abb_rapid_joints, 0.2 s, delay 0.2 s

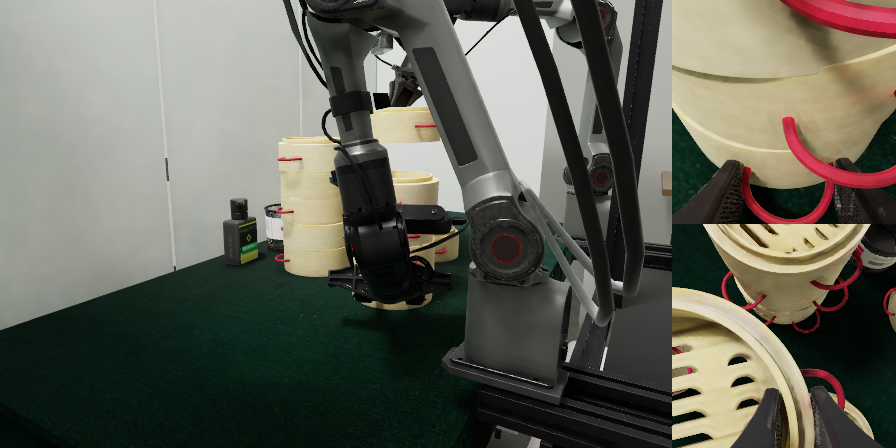R joints 34 91 -88 5 66 -10, 316 -73 287, 32 33 -89, 68 -73 -2, 14. L joints 9 118 -10 69 -61 13, 197 156 32, 33 -76 -56, -91 -41 1, 43. Camera -106 773 289, 53 -82 -22, -84 -54 0
T_ROB_R: MoveAbsJ [34.3,90.6,-87.9,4.8,65.8,-9.6], vmax, fine, tool0;
T_ROB_R: g_MoveTo 14.4;
T_ROB_L: MoveAbsJ [8.6,118.1,-10.5,69.1,-60.9,13.3], vmax, fine, tool0;
T_ROB_L: g_MoveTo 42.5;

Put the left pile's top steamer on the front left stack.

T_ROB_R: MoveAbsJ [49.3,90.7,-87.1,-4.0,62.7,2.9], vmax, fine, tool0;
T_ROB_R: g_MoveTo 0.0;
T_ROB_L: MoveAbsJ [8.2,117.9,-10.2,68.2,-60.3,13.8], vmax, fine, tool0;
T_ROB_L: g_MoveTo 0.0;
